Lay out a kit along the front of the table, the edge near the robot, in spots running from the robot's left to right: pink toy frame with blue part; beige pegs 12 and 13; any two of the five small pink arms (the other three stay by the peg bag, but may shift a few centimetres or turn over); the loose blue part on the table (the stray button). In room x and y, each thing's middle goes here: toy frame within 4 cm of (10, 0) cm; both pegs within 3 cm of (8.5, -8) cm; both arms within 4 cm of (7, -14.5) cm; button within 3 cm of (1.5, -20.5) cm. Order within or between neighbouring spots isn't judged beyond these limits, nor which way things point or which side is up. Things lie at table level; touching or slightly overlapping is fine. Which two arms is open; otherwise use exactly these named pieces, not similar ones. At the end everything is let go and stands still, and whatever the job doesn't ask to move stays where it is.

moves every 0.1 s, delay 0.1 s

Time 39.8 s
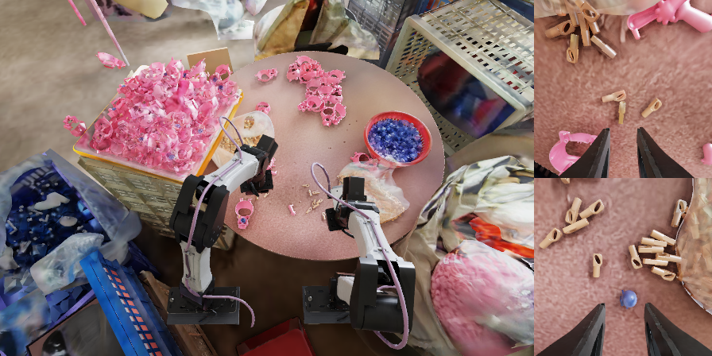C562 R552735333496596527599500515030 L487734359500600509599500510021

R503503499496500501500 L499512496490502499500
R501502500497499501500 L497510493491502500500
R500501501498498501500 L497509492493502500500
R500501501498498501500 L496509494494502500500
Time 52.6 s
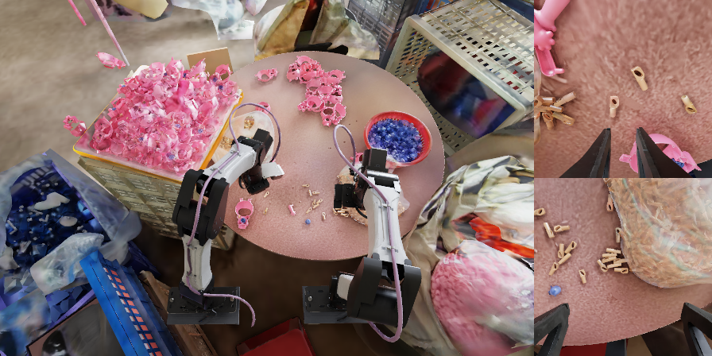C562 R562712339503597525599500488088 L483734360501600500544499410020

R507500501499498502500 L496513507499507501500
R507500501 L497512508499507501500
R504501501 L497512507499506501500
R501502501 L498511506499504501500
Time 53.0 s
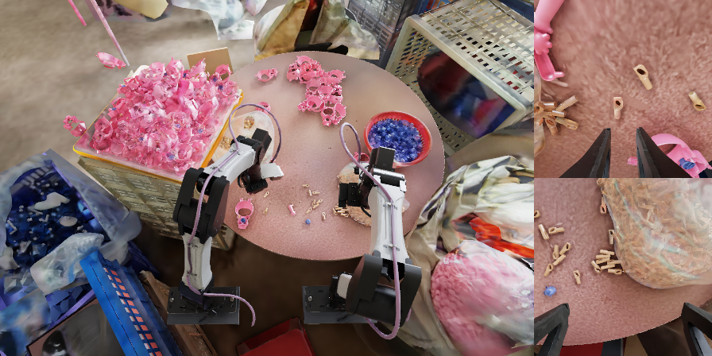C562 R565712339503597525599500488088 L483735362501600499539499408020

R499503500 L498510505
R499503500 L499509504
R499502500 L499509504
R499502500 L498510503
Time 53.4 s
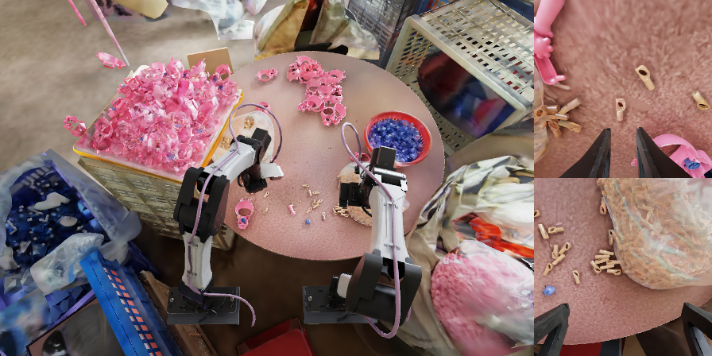C562 R565712339503597525599500489088 L483735362501600499537499407020

R499502500 L498510503
R499503500 L498510503
R499503500 L498510503
R500502500 L498510503
R500502500 L499508503
R500502500 L499504503
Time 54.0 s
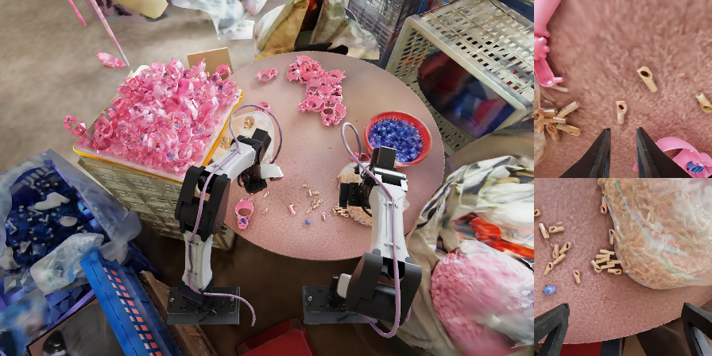C562 R565712339502597525599500489088 L482737362500600498537498407020

R499502501 L500500502
R499502501
hold
hold
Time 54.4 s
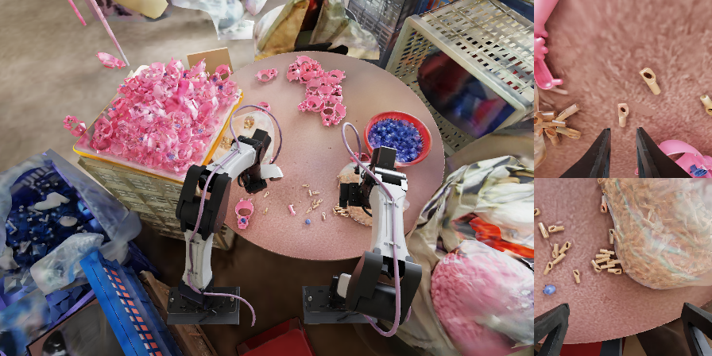C562 R565712339502597524599501489088 L482737363500600498537498407020

hold
L501505501
L501509501
L502511500
L501513498
L500514496
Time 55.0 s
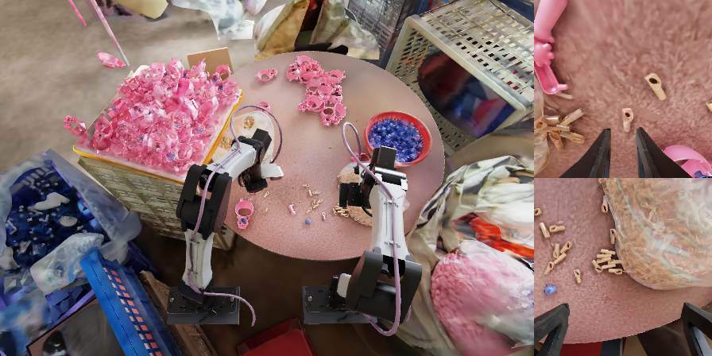C562 R565712339501597524599501490088 L483739364501600500537499407020

L499515494
L499516493
L499516493
L499512494
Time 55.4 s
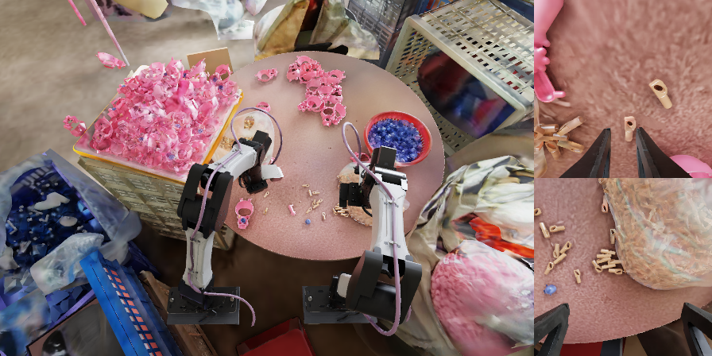C562 R565712339501597524599501490088 L483741364501600500537500407020

L499509494
L499507494
L499507493
L499507493
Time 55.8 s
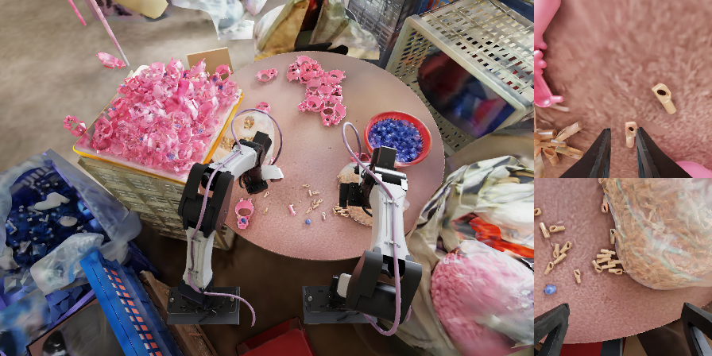C562 R565712339501597524599501490088 L483742364501600500537500407020

L499506493
L499505494
L499505494
L499505494
L499505494
L499505494
L499505494
L499505494
L499500493
L499496491
L499497491
L498499491
L498502493
L498505493
L498505493
L498505493
L498504493
L498504493
L498504493
L499504493
L499504493
L499504493
L498504493
L498504493498499501510
L498504493498499501510
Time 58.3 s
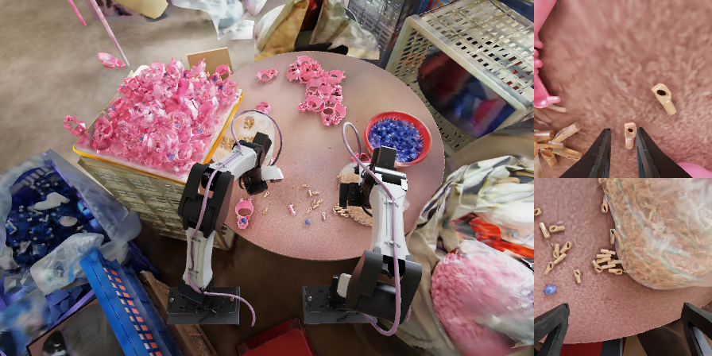C562 R565712339501597524599501490088 L483743365501600501537501407024

L499505491497499500505
L499505489496499500500
L500505489496500500500
L500505489496500500500
L500505489496499500500
L499505490496499500500
L499505490496499500500
L499505490496499500500
L500505489496500500500
L500505489496500500500
L500505489496499500500
L499505490496499500500
L499497490496499500500
L499490489496499500500
L500490489496500500500
L500490490496500500500
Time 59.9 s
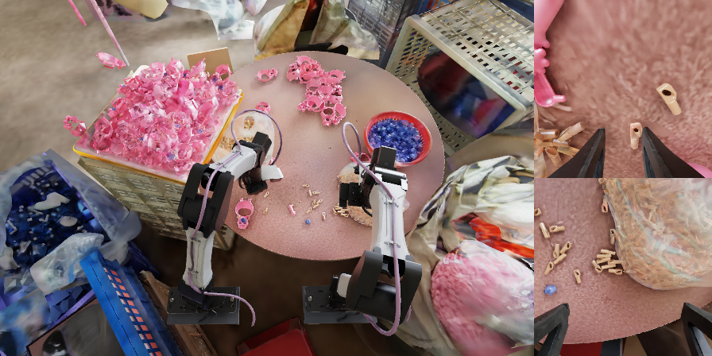C562 R565712339501597524599501490088 L482743364500600501537501407029

L500490493
L502490496
L503490498
L504490499
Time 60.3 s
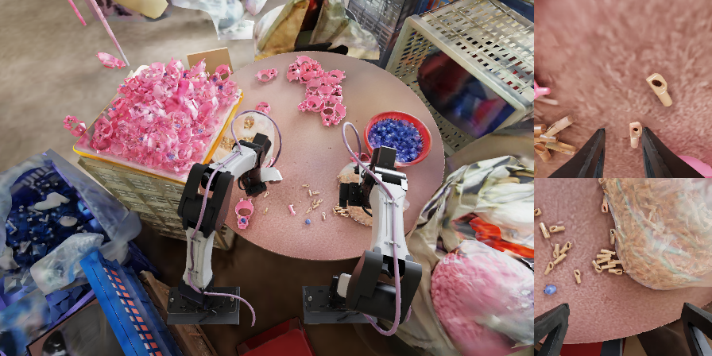C562 R565712339501597524599501490088 L482743362499600498537498407029

L503490500
L503490500
L504491501
L504491502
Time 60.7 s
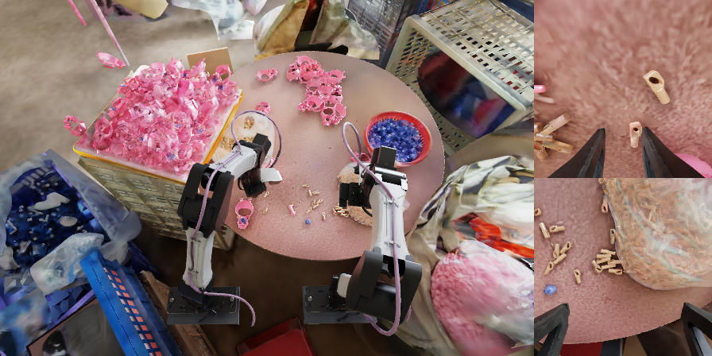C562 R565712339501597524599501490088 L481742362498600497537498407029

L504490502
L504490502502499498500
L504491502502499498500
L504491502502499498500
L504490503502499498500
L504490503502499498500
L503490503502499498500
L503491503502499498500
L504491503502499498500
L504491502502499498500
L504491502502499498500
L503490503502499498500
L503491503502499498500
L504490503502499498500
L504491502502499498500
L505493500502499498500
L506495498502499498500
L507497496502499498500
L507496497502499497500
L506496500502499497500
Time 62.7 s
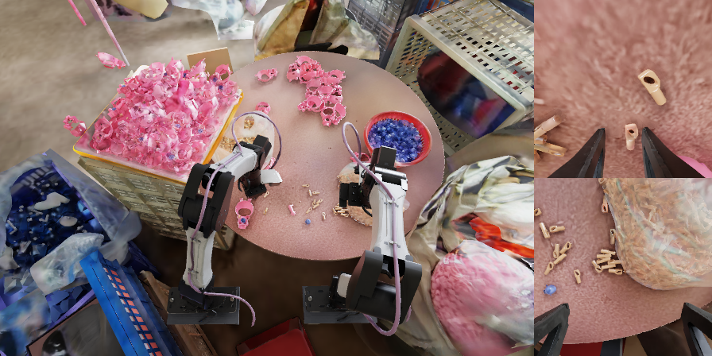C562 R565712339501597524599501490088 L481743361498600497537498407029

L505499500502499497500
L505500499502499497500
L504501499502499497500
L504501499
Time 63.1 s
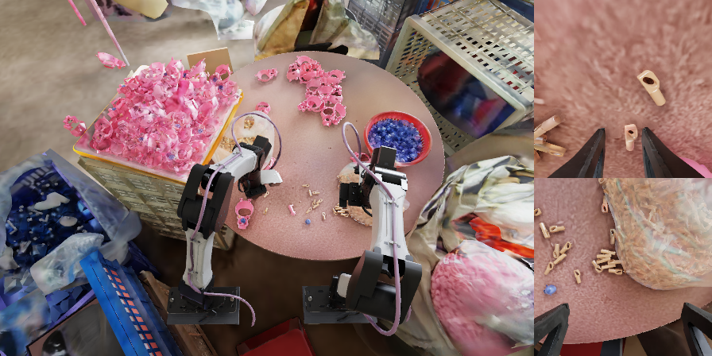C562 R565712339501597524599501490088 L481743361499600498537499407029

L504501499
L504501499
L504501498
L504501498
L504501498
L504501498
L504501498
L504501498500499498476
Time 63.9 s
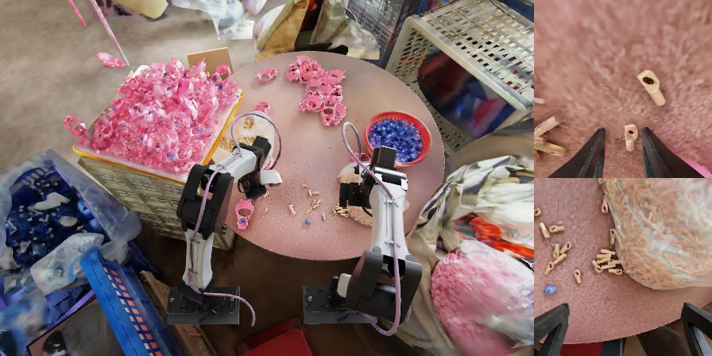C562 R565712339501597524599501490088 L481743361499600498537499407029

L504501498500499498476
L504501498500499498489
L504501498
L503501498
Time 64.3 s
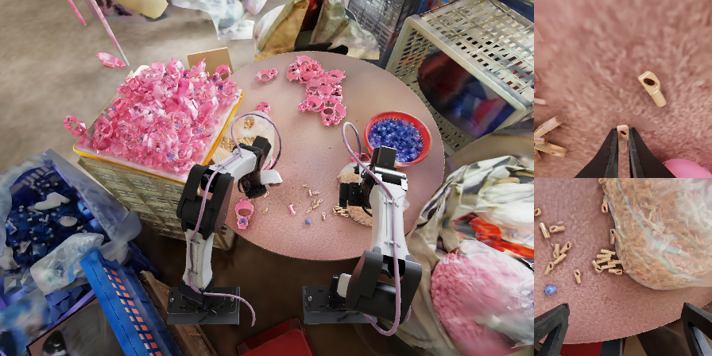C562 R565712339501597524599501490088 L482744361499600499537499407008

L504501498
L503492498
L502484497
L502474497
L503464498
L504466502
L505471504503499497500
